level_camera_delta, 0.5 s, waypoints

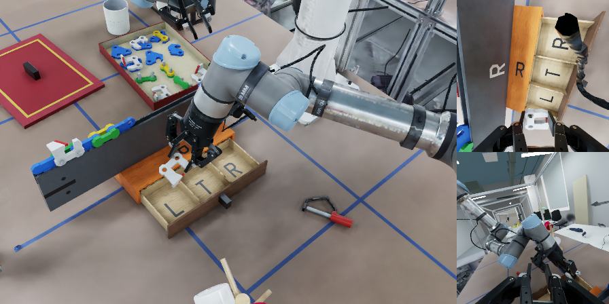R -23 543 829, 41 23 -88, -89 31 -33, 30. L -57 759 639, -35 93 -5, 76 25 -60, 48. Camera 904, 5 75 66, 100 -7 0

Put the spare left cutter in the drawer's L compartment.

R500500500500500500499 L491549484468518491460
